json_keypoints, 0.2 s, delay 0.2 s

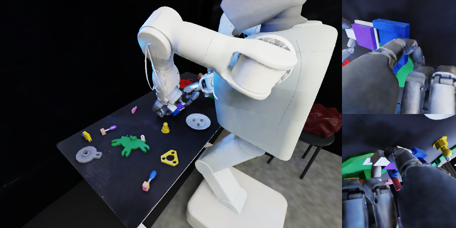R 392 -33 53, 13 37 -92, -98 17 -7, 17, tips -44 -81 199, -43 -107 199, -26 -75 100, -5 -78 93, 13 -85 83. L 410 93 38, -24 -37 -90, 80 46 -40, 0, tips -36 91 188, -38 97 189, -25 77 99, -4 79 94, 15 84 84. Camera -80 660 622, 51 -60 -62, -77 -64 0
{"right": {"points": [377.0, -77.1, 163.7, 410.6, -35.9, 54.5, 374.1, -29.5, 52.0], "thumb": [-44.1, -81.3, 198.6], "index": [-43.0, -107.4, 199.0], "middle": [-25.6, -75.5, 100.2], "ring": [-4.6, -77.8, 93.4], "little": [13.4, -84.6, 83.3]}, "left": {"points": [438.5, 137.6, 145.7, 418.3, 97.8, 33.9, 402.4, 88.6, 41.8], "thumb": [-35.6, 91.3, 188.5], "index": [-37.6, 96.7, 188.6], "middle": [-24.6, 76.6, 99.3], "ring": [-4.4, 78.7, 94.3], "little": [14.9, 84.1, 84.1]}}

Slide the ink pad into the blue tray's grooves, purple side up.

{"right": {"points": [378.1, -70.6, 163.1, 403.1, -28.2, 53.2, 383.5, -24.7, 51.9], "thumb": [-44.2, -81.1, 198.7], "middle": [-25.7, -75.5, 100.1], "little": [13.4, -84.7, 83.3]}, "left": {"points": [438.4, 137.8, 145.7, 418.3, 98.0, 33.8, 402.4, 88.8, 41.8], "thumb": [-35.9, 90.7, 188.9], "index": [-37.7, 97.1, 188.8]}}
